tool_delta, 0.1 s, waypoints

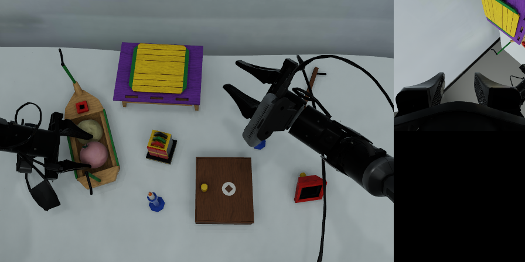R 72 534 307, -76 10 64, -40 71 -58, 42. L -251 737 234, 70 72 4, 6 1 -100, 64. Camera 791, 0 93 36, 100 0 0

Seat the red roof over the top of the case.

R519512480499520514501 L500503477499500501501
